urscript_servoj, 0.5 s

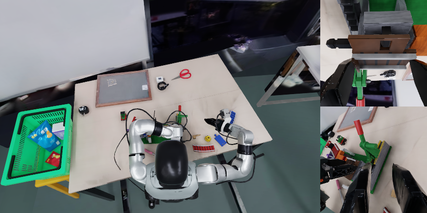R joints -17 -64 -19 2 84 73 26, 302 -208 176, 60 68 -43, 39 -71 -58, 27. L joints -107 25 -103 -14 16 17 -69, 291 -27 106, 50 2 -87, -1 100 1, 63. Camera -153 31 1095, 51 2 -86, -1 -100 -2
servoj([-0.2883, -1.1226, -0.3389, 0.0299, 1.4659, 1.2668, 0.4625]) # right
rq_move(172) # right
servoj([-1.8738, 0.4433, -1.7996, -0.2438, 0.2859, 0.2930, -1.1964]) # left
rq_move(59) # left

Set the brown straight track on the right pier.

rq_move(169) # right
servoj([-1.8351, 0.4250, -1.8320, -0.2424, 0.3163, 0.3292, -1.1770]) # left
rq_move(188) # left
